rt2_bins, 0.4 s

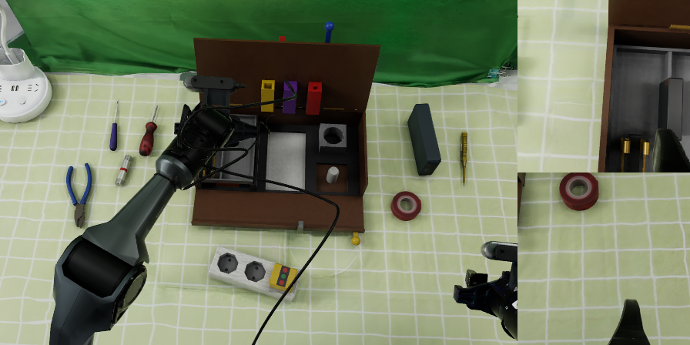R 249 -328 176, 57 1 -82, 1 -100 -1, 47. L 510 116 118, 47 2 -88, 3 -100 0, 25. Camera 11 9 1027, 42 3 -91, 7 -100 0

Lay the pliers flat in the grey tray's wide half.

0 128 128 128 128 128 128 131 112 154 122 126 127 125 149
